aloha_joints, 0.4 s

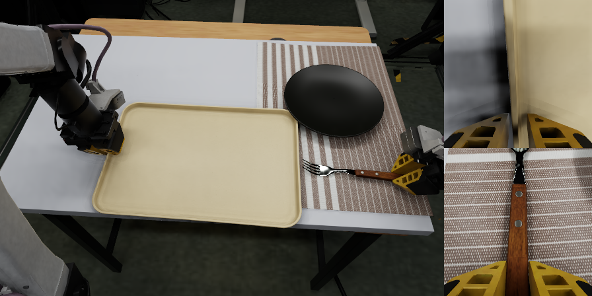R joints -3 102 48 -34 -44 -89, 281 -207 16, 6 70 -71, 100 -6 2, 15. L joints 11 107 67 -52 10 14, 315 347 15, 0 -17 -99, -5 -98 17, 12. Camera -30 90 546, 56 5 -83, 6 -100 -2
[0.195, 1.865, 1.164, -0.902, 0.173, 0.251, 0.13, -0.054, 1.788, 0.842, -0.597, -0.769, -1.557, 0.16]

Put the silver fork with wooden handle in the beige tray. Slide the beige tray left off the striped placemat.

[0.195, 1.866, 1.164, -0.903, 0.182, 0.251, 0.00, -0.048, 1.800, 0.844, -0.594, -0.804, -1.560, 0.00]
